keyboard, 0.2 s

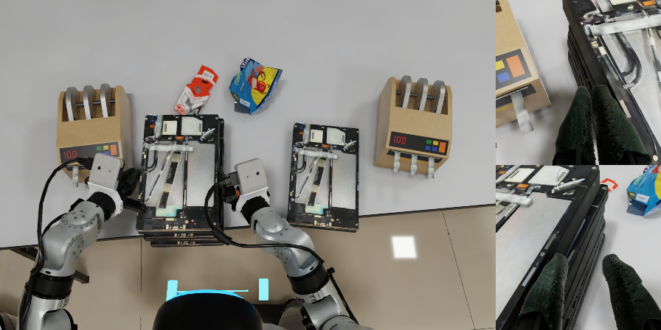R -28 816 338, -43 39 81, 90 18 39, 27. L -218 810 332, 27 58 77, 95 -3 -31, 0. Camera 944, 1 92 40, 100 -1 0

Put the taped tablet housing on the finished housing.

R> d2 r5 w1 L> d2 r3 w1
